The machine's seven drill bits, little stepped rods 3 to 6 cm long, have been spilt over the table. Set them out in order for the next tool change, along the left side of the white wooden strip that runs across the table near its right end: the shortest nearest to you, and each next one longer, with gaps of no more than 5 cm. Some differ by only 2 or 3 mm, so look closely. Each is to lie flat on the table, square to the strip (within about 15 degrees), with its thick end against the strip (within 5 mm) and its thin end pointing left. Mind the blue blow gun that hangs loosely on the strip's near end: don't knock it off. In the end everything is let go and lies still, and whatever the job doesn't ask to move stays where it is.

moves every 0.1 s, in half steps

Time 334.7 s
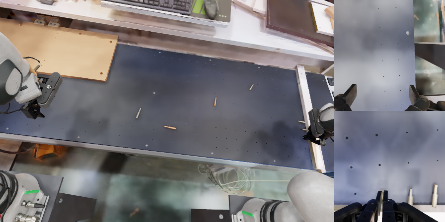C563 R697708323501600500518500598007e652551265 L403679337501600501482501402090e399536247

R502504504
hold
hold
R500494500
R500496498
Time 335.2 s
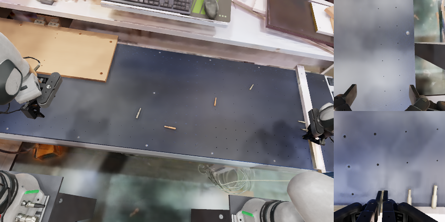C563 R697709323500600499518501598007e654552265 L403679337501600501482501402090e399536247

R500496498
R500496498
R500496498
R500496498
R500496498
R500496498
R500494498500500500540
R500494498500500500540
R500480498500500500540
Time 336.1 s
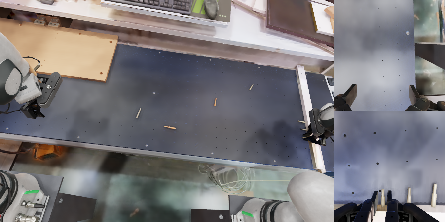C563 R698708323500600500518500598024e653552265 L403679337501600501482501402090e399536247

R496470498500500500540
R488456505500504500540
R483444509500510500540
R462452531500530502540
R441464550500550502530
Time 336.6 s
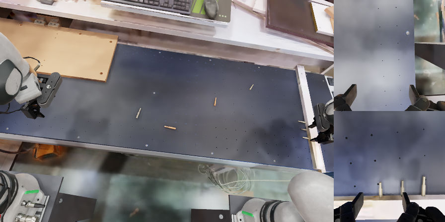C563 R698700326501600499524500597073e649549263 L403679337501600501482501402090e399536247

R413482584500576502520
R391496613500594504511
R381502634500608504500
R381506646500614502500
R386510652500618502500
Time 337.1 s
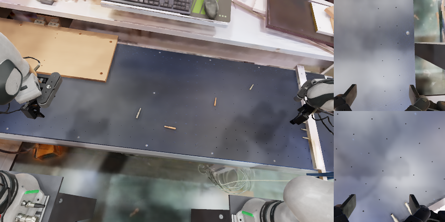C563 R678696347501600500574499567089e640548272 L403679337501600501482501402090e399536247

R390518654500618504500
R394526653500620504500
R396534653500620504500
R400546649498620504500
R401554647498620504500
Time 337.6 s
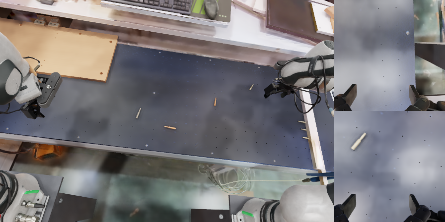C563 R657696374500600501600500500089e632554285 L403679337501600501482501402090e399536247

R414564632498612504500
R428568617498604502500
R446568592496584502500
R461564573496568500500
R477556550496546500500
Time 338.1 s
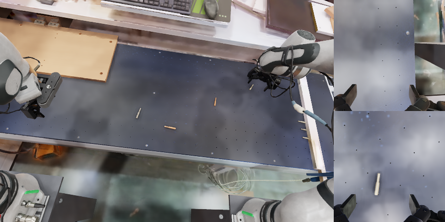C563 R644703391500600501585501448089e625564298 L403679337501600501482501402090e399536247

R488550533498530500500
R493540518498518502500
R497534510498512502500
R494528506498508500500
R494526506498508500500
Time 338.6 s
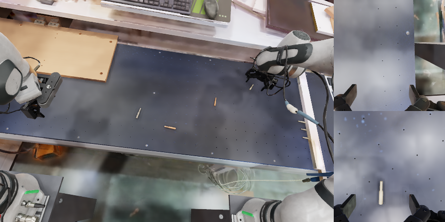C563 R644706394500600501581501441089e624568301 L403679337501600501482501402090e399536247

R492524505498506500500
R492524505498506500500
R492524505498506500500
R492524505498506500500
R492522503
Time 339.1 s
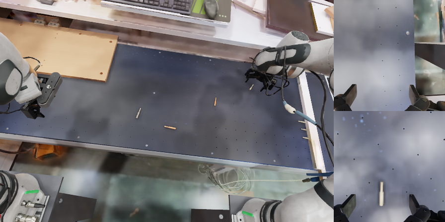C563 R644707394500600501580501440089e624569302 L403679337501600501482501402090e399536247

R494516502
R498508502
hold
R502496502
R502496500
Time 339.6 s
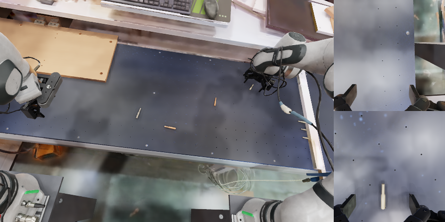C563 R643709395500600500579500439089e623571303 L403679337501600501482501402090e399536247

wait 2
R498498496
R498498496
R498498496
R498498496
R498498496
R500498498500500502460
R500496498500500502460
R500496498500500502460
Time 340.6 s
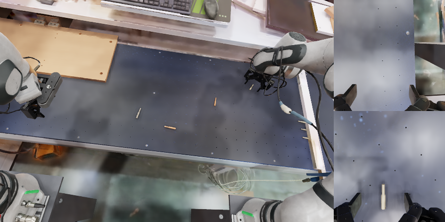C563 R643709395500600501579500439069e623571303 L403679337501600501482501402090e399536247

R502496498500498500460
R502496498500498500460
R502496498500498500460
R502496498500498500460
R502498498500498500468
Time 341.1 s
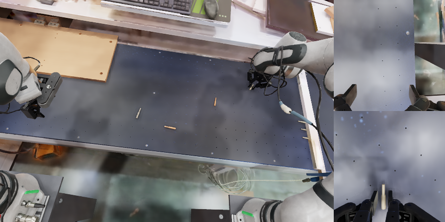C563 R643709395500600501579501439017e623570303 L403679337501600501482501402090e399536247

R500498496498498500478
R500498496498498500489
R500498498500498500493
R500500500500500500493
R500486500500500500493
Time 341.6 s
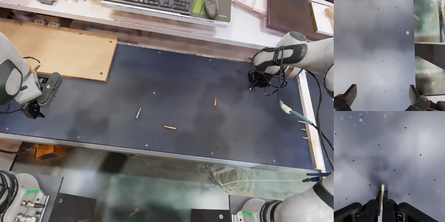C563 R643709395500600500579500439007e623570303 L403679337501600501482501402090e399536247

R500472500
R504452496500494500493
R509438491500488500493
R530446474500466500493
R551460457500444500493
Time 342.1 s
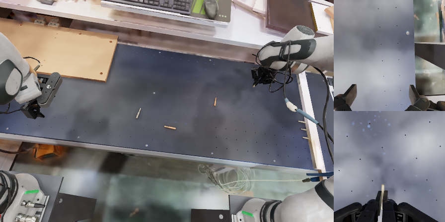C563 R645701394499600501585501448007e625566299 L403679337501600501482501402090e399536247

R582478434500416498493
R603492419498396498493
R616498410500384498493
R620500408502378498493
R618500410504374498493
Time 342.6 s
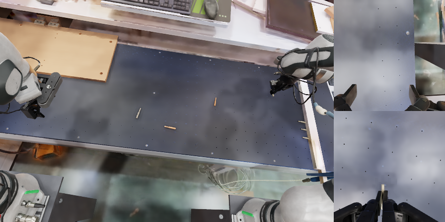C563 R666699379498600498599502514007e636561291 L403679337501600501482501402090e399536247

R617500414506372498493
R611506421506372498493
R609512425506370498493
R596524436506378498493
R585532446508384499493
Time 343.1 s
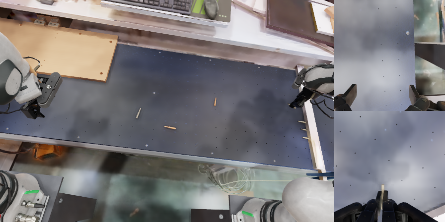C563 R686700363499600497563503578007e647559282 L403679337501600501482501402090e399536247

R566536464508406499493
R553540478508424499493
R542540495508450497493
R535540508506468498493
R533534514506484498493
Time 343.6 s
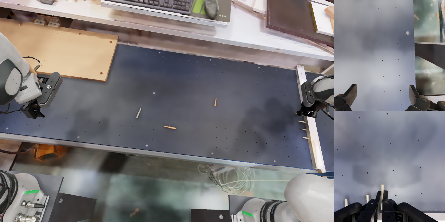C563 R697705354499600497520503598007e655561278 L403679337501600501482501402090e399536247

R535528520506492498493
R540522523508496497493
R540518523508498497493
R536518524506500498493
R528518524506500498493
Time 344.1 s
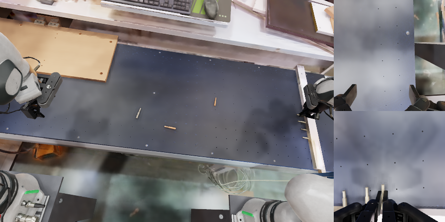C563 R701706353499600497518503598007e657562277 L403679337501600501482501402090e399536247

R522516525506500498493
R516516523
R516516523
R516516523
R516516523
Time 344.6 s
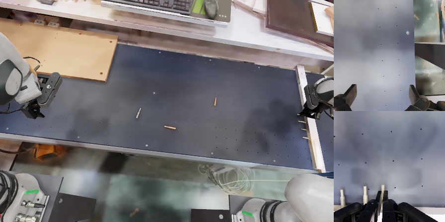C563 R702707354499600498518502598007e657563278 L403679337501600501482501402090e399536247

R513514521
R509512513
R507508508
R504502502
hold
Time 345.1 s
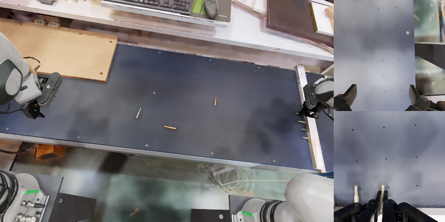C563 R703709357500600500518500598007e659565279 L403679337501600501482501402090e399536247

R500496498
R500496496
R500496496
R500496496
R500496496
R500496496
R500496496
R500496496
R500494496500500500540
R500492496500500500540
R500480496500500500540
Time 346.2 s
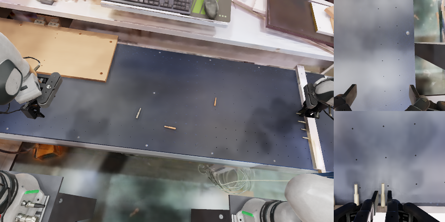C563 R704708357500600500518500598024e659565279 L403679337501600501482501402090e399536247

R496470496500500500540
R488456497498502500540
R478444493498506502540
R443452494496518504540
R412462496496528504530
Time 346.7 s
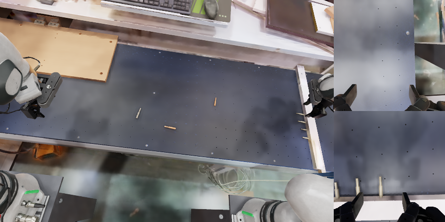C563 R704701358503600502522498597073e655561277 L403679337501600501482501402090e399536247

R364478499496544506520
R332490501496556506511
R310494505498566506500
R306494505500570504500
R308494503500572504500
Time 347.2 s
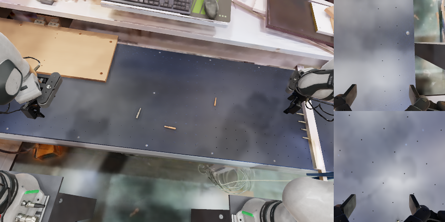C563 R674700362501600500556500583089e643554279 L403679337501600501482501402090e399536247

R312492500500574502500
R314492500500574502500
R316494502500574502500
R316494504502574502500
R318496504502574502500
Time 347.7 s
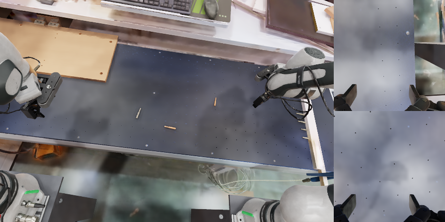C563 R638699365500600500587500550089e627550282 L403679337501600501482501402090e399536247

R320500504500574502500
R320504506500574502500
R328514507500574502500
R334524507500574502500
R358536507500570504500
